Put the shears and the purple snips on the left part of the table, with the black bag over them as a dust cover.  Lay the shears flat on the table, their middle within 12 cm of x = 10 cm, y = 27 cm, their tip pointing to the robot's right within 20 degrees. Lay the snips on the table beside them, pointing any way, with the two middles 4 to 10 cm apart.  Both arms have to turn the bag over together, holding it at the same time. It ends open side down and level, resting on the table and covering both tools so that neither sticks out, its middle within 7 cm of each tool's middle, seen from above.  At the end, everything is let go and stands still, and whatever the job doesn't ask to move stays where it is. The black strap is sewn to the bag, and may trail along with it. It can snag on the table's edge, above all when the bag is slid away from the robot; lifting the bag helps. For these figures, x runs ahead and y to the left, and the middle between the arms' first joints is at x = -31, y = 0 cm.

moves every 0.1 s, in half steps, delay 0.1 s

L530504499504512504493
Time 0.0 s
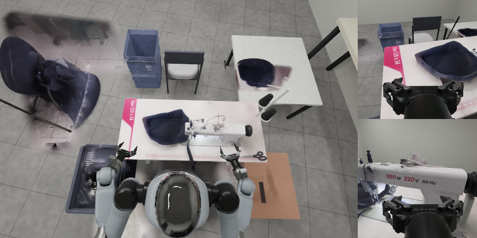C569 R594797319478527594597498523103e575757168 L423801319524558578596498472102e418750172

L560508500509522509493
L560510498507520507494
L562506498507522507491e465478507
L570506499507526509492e457480512
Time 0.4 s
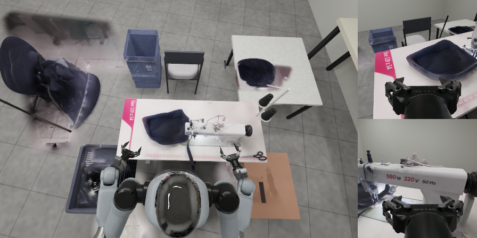C569 R594797319478527594597498523103e575757168 L432802320531556577592504460095e416748172

L562508498505522508494
L560504500509522505491
L568506500511526509492
L558508499507520507494
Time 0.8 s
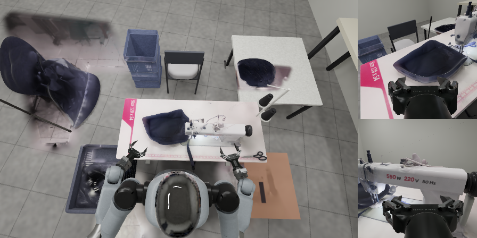C569 R594797319478527594597498523103e575757168 L445804320540554574583513446085e409746175

L560506500507520505491
L570504501509526509492
L560504500507522507495
L560504500509522507491
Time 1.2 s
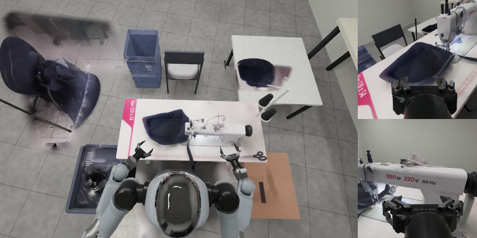C569 R594797319478527594597498523103e575757168 L457806319548553569572520434075e403747180

L568506500511526509492
L560506500507520505494
L558506501507520507491
L566508500509524509492
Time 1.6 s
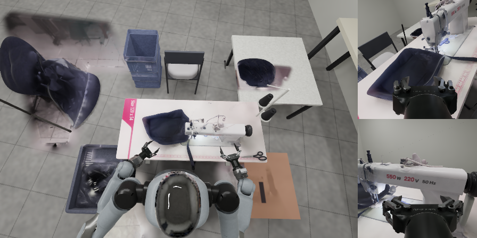C569 R594797319478527594597498523103e575757168 L470807319556552564560529425067e397751187

L558508499507522507494
L558508499507522507491
L566510500509524509492
L556508501507520507494
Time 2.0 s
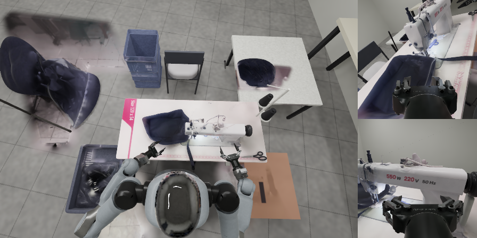C569 R594797319478527594597498523103e575757168 L482808319563552558545537418057e392756197

L553518503507522507494
L553526507507524509495
L545526508507520507500
L531526509505516506500
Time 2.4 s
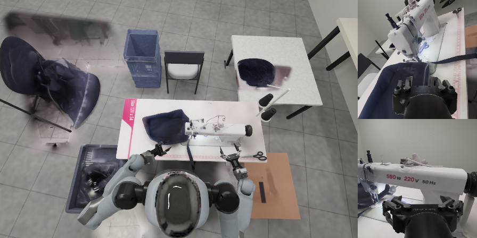C569 R594797319478527594597498523103e575757168 L494812320568553550529543415050e390762208

L523528508505514506500
L515526509504510504500
L513522505502508504500
L511518505500506504500
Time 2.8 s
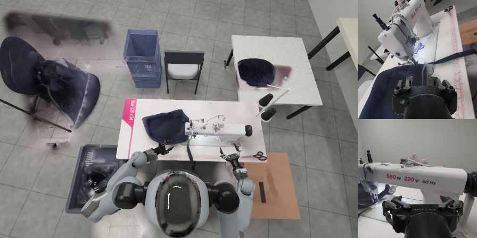C569 R594797319478527594597498523103e575757168 L498816322571554546520547414049e390766215

L511512505502506502500
L507510505
L506510503500504502500
L508510503
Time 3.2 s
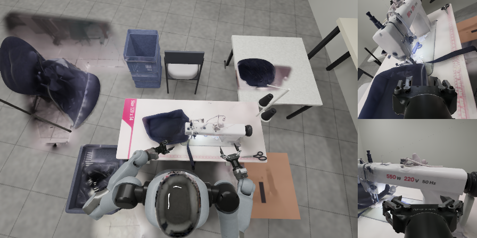C569 R594797319478527594597498523103e575757168 L500819323571555544516548414049e391768218

L509510505502504502500
L506508501
hold
hold
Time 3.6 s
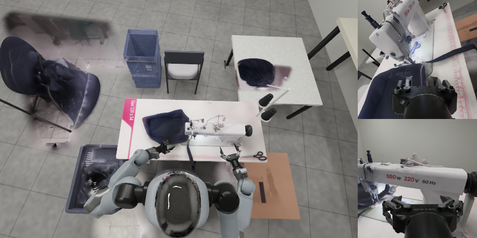C569 R594797319478527594597498523103e575757168 L501820323572555543514549414049e392770220

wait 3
L515524509
L530550517
L523544514
L515536511
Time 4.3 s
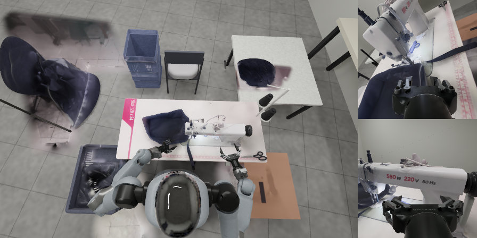C569 R594797319478527594597498523103e575757168 L505826325572555543514549414049e395774221

L515532511
L511526507
L505516506
L502506504500500500460
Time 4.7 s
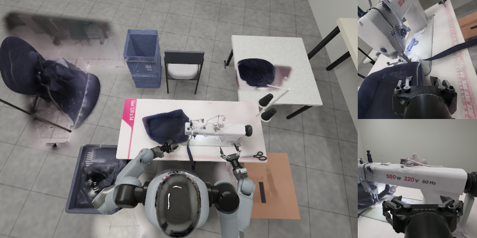C569 R594797319478527594597498523103e575757168 L507831327572555543514549414049e398777223

L502502500500500500460
L500500500500500500462
L500500500500500500480
L500500500500500500488
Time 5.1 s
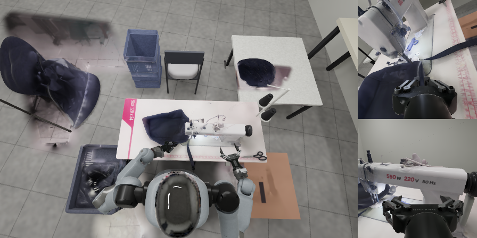C569 R594797319478527594597498523103e575757168 L508832327572555543514549414013e399777223

L500500500500500500488
L500500500500500500488
L478490502
L458480506
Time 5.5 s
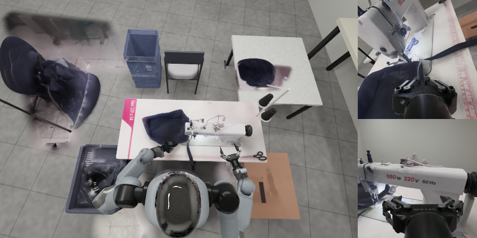C569 R594797319478527594597498523103e575757168 L507831327572555542514549414013e398776223

L443472515
L446466519
L447466531502506500490
L448468541502510500490
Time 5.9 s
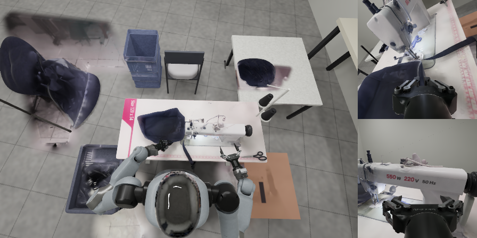C569 R594797319478527594597498523103e575757168 L497827329572555541513548413013e392772224

L454474546504506500490
L454478544502506500490
L452476545500508500490
L451476551502506502490
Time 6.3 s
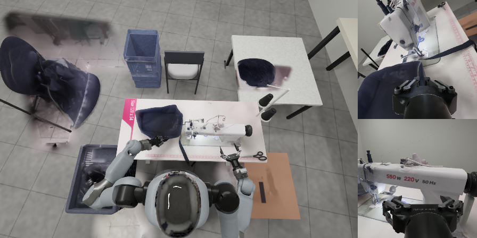C569 R594797319478527594597498523103e575757168 L488822336576555536507548412013e388769230

L452476549502508502490
L450474549502510500490
L449474551504506502490
L453486553502506502490
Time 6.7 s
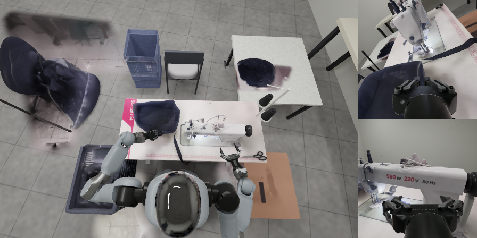C569 R594797319478527594597498523103e575757168 L479817345578555531501548412013e385767239

L455492556500510500490
L462496550
L472516549502504500490
L484532548500508500490
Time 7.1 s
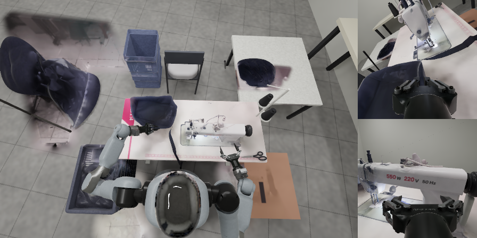C569 R594797319478527594597498523103e575757168 L472817354579555527496549413013e386767248

L483532554500506500490
L484530544
L489528533500502500490
L492526525
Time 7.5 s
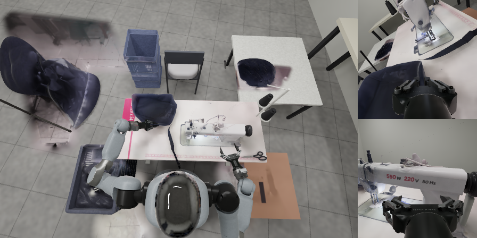C569 R594797319478527594597498523103e575757168 L469823362580555523492549413013e390771257

L494518523502502498490
L495510513
L499508508
L499508506
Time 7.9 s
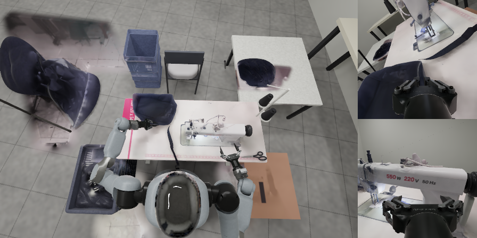C569 R594797319478527594597498523103e575757168 L468828365581555522490549413013e392772260

L501508506
L501508506
L503506506
L501506506
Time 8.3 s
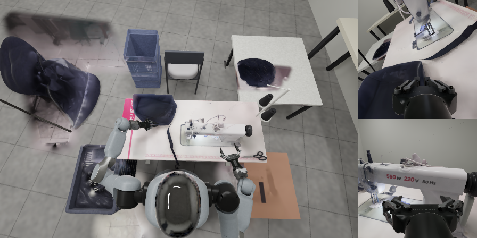C569 R594797319478527594597498523103e575757168 L468830365581555522490548413013e393773260

L501504506
L500500504
hold
hold
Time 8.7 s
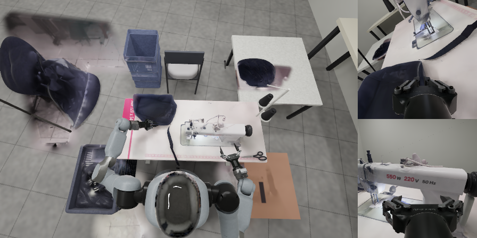C569 R594797319478527594597498523103e575757168 L468831366581555522490549413013e394773261

hold
hold
hold
hold
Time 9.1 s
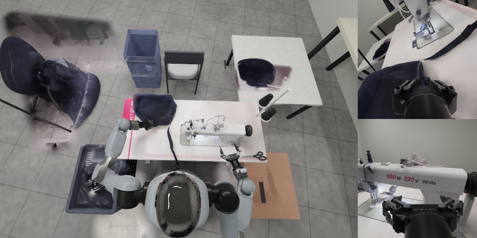C569 R594797319478527594597498523103e575757168 L468831366581555522491549413013e394773261

hold
R481522510492506501491
R461542518484512499490
R450534521486512501493e516490497
R450532521486512501488e530490499
R441546518482510502490
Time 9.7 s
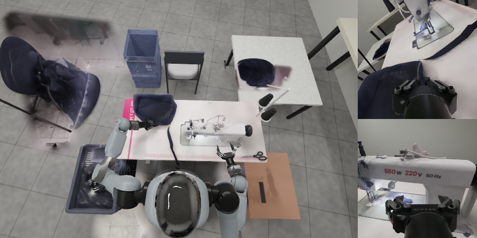C569 R589804322487536592599499514093e575758169 L468831366581555522491549413013e394773261

R448538519484508501492
R450534523486510503488e516524521
R450540525484514501490e521528526
R444538521486510501493
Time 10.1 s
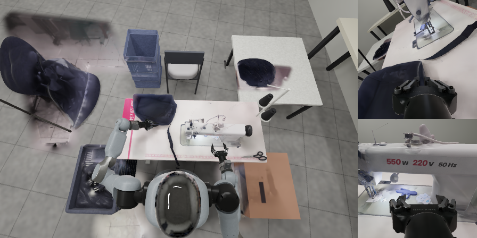C569 R581814325496548588600500505079e577761171 L468831366581555522491549413013e394773261

R446534523486510501488
R452538521484512501489e502546540
R452532523488510503492e514542543
R467522513492504501500
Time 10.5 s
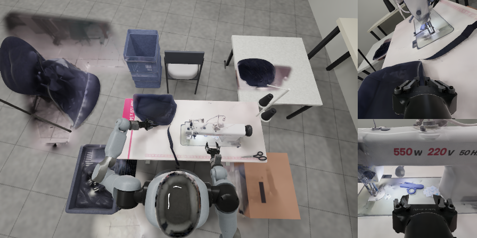C569 R571822329503558582600501496066e576769178 L468831366581555522491549413013e394773261

R475520510492504501490
R479520512492506501490e515524529
R477520512494506501493e527522532
R479516508494502499500
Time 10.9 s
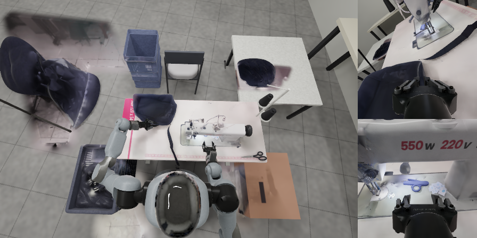C569 R567826331507562578600501491057e577774183 L468831366581555522491549413013e394773261

R480514506
R487510507496502502500e522512522
R490512505496504500500e532510525
R489510507496502498500
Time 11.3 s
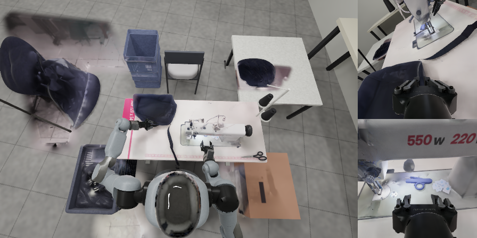C569 R564829332508565576599501489056e580777188 L468831366581555522491549413013e394773261

R484512505
R490508505498502500500e526506522
R496504502e532502517
hold
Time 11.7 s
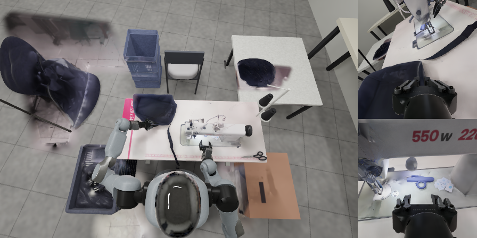C569 R562831333510567574599500487056e583779191 L468831366581555522491549413013e394773261

hold
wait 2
R506506520
R512512541
R514514547e533520553
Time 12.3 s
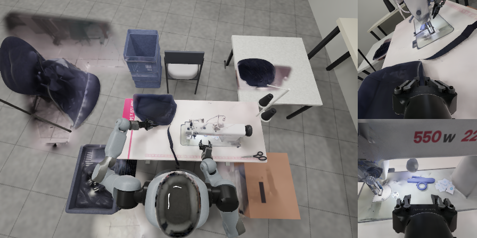C569 R562832336509567574599500488056e586780194 L468831366581555522491549413013e394773261

R512516541e541514552
R507516529
R504516522
R501512512e530500525
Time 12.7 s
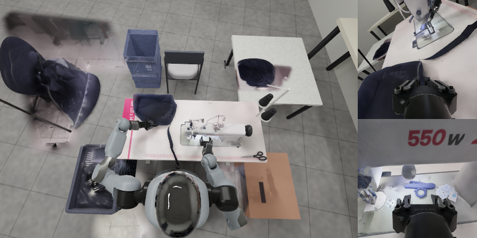C569 R564835343510566574599500487056e591783203 L468831366581555522491549413013e394773261

R501508508e538494525
R500504504500498498460
R498502500500500500460
R500500500500500500460
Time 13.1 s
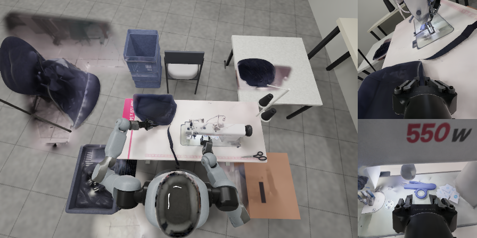C569 R565836344509566574599500488038e595782206 L468831366581555522491549413013e394773261

R500500500500500500471
R500500500500500500471
R500500500500500500471
R496486480500498500490
R492472463500494500490
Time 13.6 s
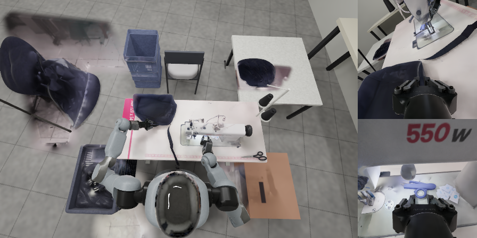C569 R564836344509566574599500488031e596781205 L468831366581555522491549413013e394773261

R487470445500486500490e567446470
R484476439500482500490e586430476
R486482441498480498490
R488490463498488500490
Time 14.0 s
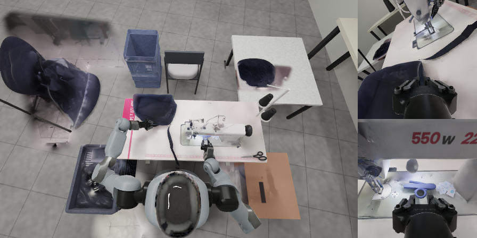C569 R562831334502567575600500497031e607772201 L468831366581555522491549413013e394773261

R486464461500488500490
R479438446502480500490e573418489
R482452461502486500490e560436498
R495482486
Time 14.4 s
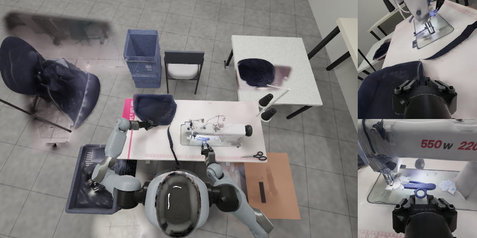C569 R559824325495567574600500507031e617761198 L468831366581555522491549413013e394773261

R498498498
hold
hold
R467498495500486502490
R439498488500474502490
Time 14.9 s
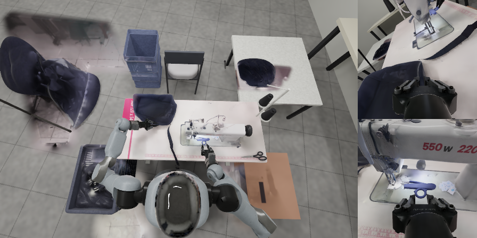C569 R558823324493567574599500510031e620759199 L468831366581555522491549413013e394773261

R443498489500474500490
R441498489500474498490e532492543
R435498490502470498490e533496553
R441498491500474500490
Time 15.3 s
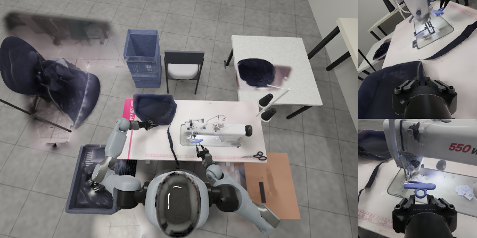C569 R545823321479567571596500529031e625757205 L468831366581555522491549413013e394773261

R443500491500474500490
R435500490502470500490
R447502491500476498490e516504547
R445502491500476498490e513508551
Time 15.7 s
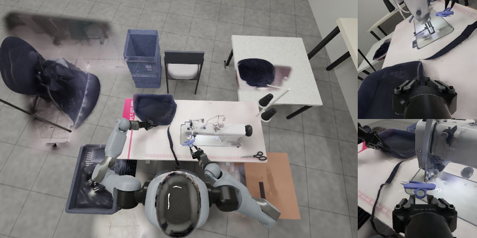C569 R532823319465567566588501547031e628758212 L468831366581555522491549413013e394773261

R435500490502470500490
R443502491502474500490
R445504491500478498490
R435502490500476500490
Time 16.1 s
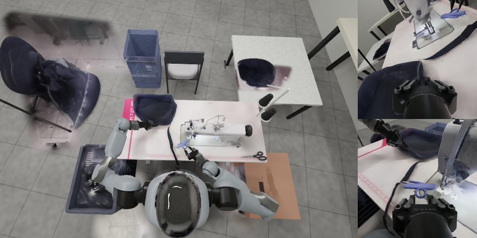C569 R520823316454567558578500562031e629761221 L468831366581555522491549413013e394773261

R431498492502476500490e493526557
R433502492502478500490e490526563
R429502491500478500490
R427504491500478500490
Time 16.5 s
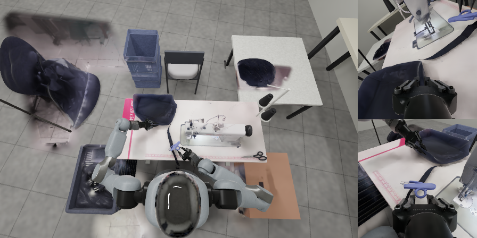C569 R507823313444567550567500574031e626766231 L468831366581555522491549413013e394773261

R449500497502486500490
R451504495500486500490e487518551
R439504490500482500490e488512582
R427502493502478500490
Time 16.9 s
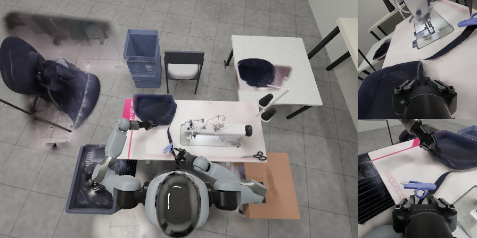C569 R495824311439567542557501582031e622772240 L468831366581555522491549413013e394773261

R449502495502484498490
R449506497500486498490e483504574
R439512496502484500490
R430512499502482500490
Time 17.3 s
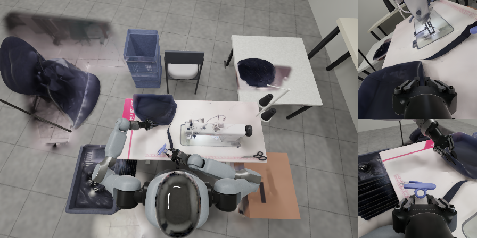C569 R483825309434567535547501588031e618773256 L468831366581555522491549413013e394773261

R434526504500486500490e457512574
R437534516502492500490
R455534514
R469534511e474502541
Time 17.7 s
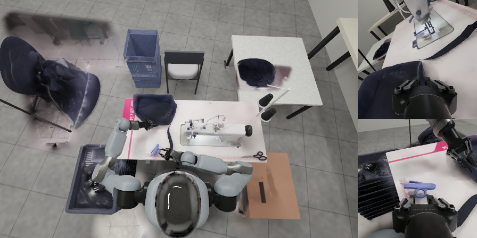C569 R470830310431566529540501592031e610776268 L468831366581555522491549413013e394773261

R479538514e480494542
R489532511
R493520507
R494506505500498498516
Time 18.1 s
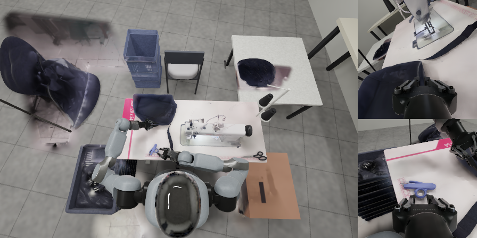C569 R466836312431566530540500592031e606777273 L468831366581555522491549413013e394773261

R496502502500498500516e498492518
R498500502500500500514e501492516
R502502502502500498505
hold
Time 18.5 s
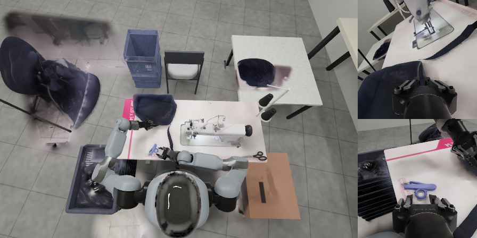C569 R465836312431567529540501592045e606776275 L468831366581555522491549413013e394773261

hold
hold
R508472497
R517448492
R522432494
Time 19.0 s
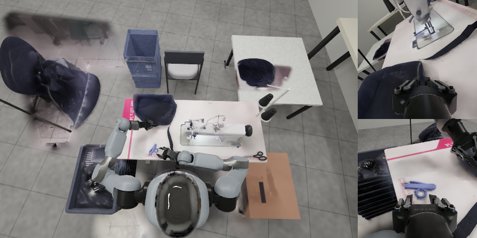C569 R467833311432567529539500592045e607775276 L468831366581555522491549413013e394773261

R522432494e530464523
R512456497e519470526
R504484500
hold
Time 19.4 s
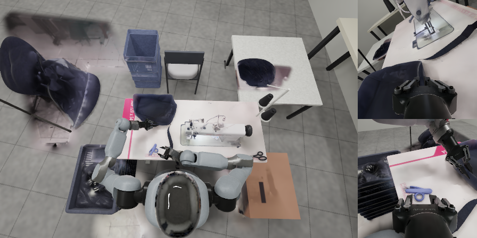C569 R470823310432567530539500592045e611770278 L468831366581555522491549413013e394773261

hold
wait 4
R531496505498510500500
R559490509498518498500
R573490505498522498500e550470471
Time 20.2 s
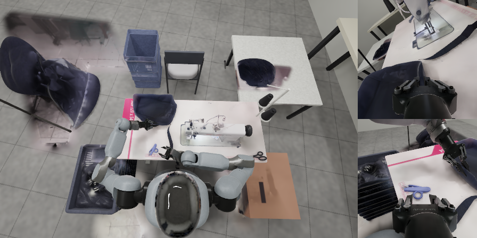C569 R474823311433567532544500590045e614769276 L468831366581555522491549413013e394773261

R548490500498514498500e534468495
R550492501500514498500
R561488508500518498500
R573492503498522496500e544464474
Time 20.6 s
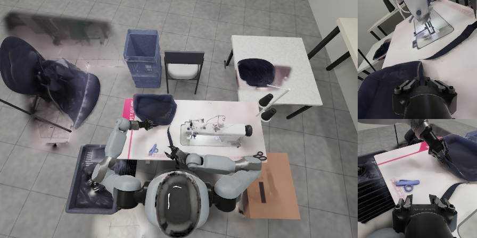C569 R486821313439568540555500584045e621764272 L468831366581555522491549413013e394773261

R548490502498516498500e530466495
R548492500498514500500
R561490506500518500500
R575494503498522496500
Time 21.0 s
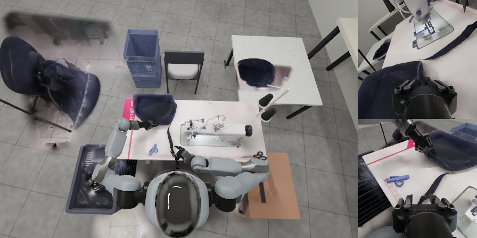C569 R498819314445569547566500576045e628758268 L468831366581555522491549413013e394773261

R548494500498516498500
R548494500500516500500
R562496500500520500500e530460473
R574498499498522498500e533454469
